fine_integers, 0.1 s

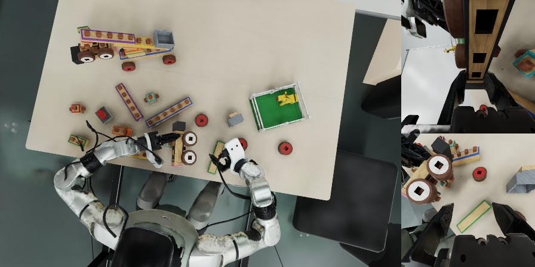R 285 -116 101, 30 64 -70, 69 -66 -30, 71. L 291 43 106, 43 -81 -41, -15 38 -91, 31. Camera 268 -50 935, 7 1 -100, 25 -97 0
28453,-11613,10068,-23346,-8417,-7369,7081,29148,4257,10639,-5305,23638,-15126,3127

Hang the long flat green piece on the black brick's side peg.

27729,-11513,9538,-24276,-7042,-9092,7188,29246,5339,11045,-5249,23681,-15492,0
